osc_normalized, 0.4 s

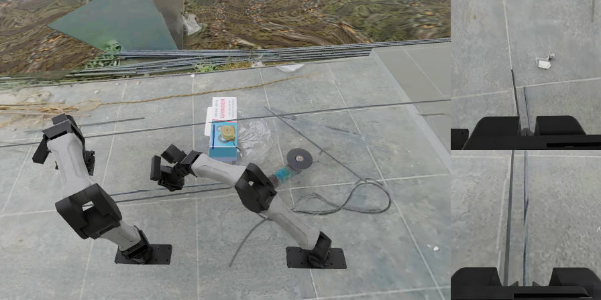R 261 238 8, -9 65 -76, 99 13 0, 20. L 221 484 191, 0 42 -91, 100 1 0, 0. Camera -198 -22 946, 57 4 -82, 3 -100 -3

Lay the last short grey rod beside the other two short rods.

[0.076, -0.229, 0.347, 0.002, -0.009, -0.090, 0.45, -0.004, 0.006, 0.001, 0.008, 0.005, -0.001, 1.00]
